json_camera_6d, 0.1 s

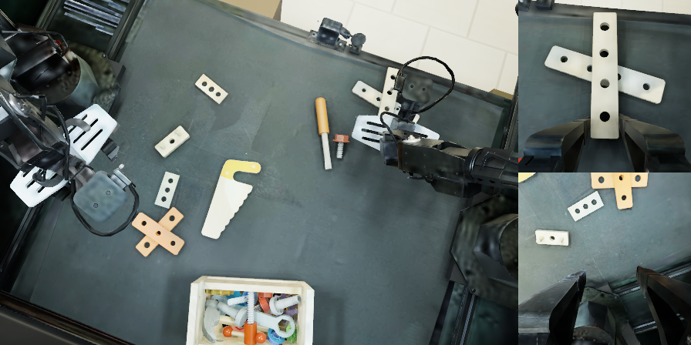R -248 -5 580, 7 24 97, -68 72 -13, 48. L 256 -91 792, 12 -32 94, 97 24 -4, 28. Camera 779, 0 -18 -98
{"right": {"position": [-0.248, -0.005, 0.580], "rotation": [0.728, 0.652, -0.213, -0.682, 0.719, -0.133], "gripper": 0.048}, "left": {"position": [0.256, -0.091, 0.792], "rotation": [0.210, -0.917, -0.338, 0.970, 0.238, -0.043], "gripper": 0.028}}

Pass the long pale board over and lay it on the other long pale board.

{"right": {"position": [-0.248, -0.005, 0.580], "rotation": [0.728, 0.651, -0.213, -0.682, 0.719, -0.133], "gripper": 0.050}, "left": {"position": [0.256, -0.091, 0.792], "rotation": [0.209, -0.918, -0.338, 0.971, 0.237, -0.043], "gripper": 0.018}}
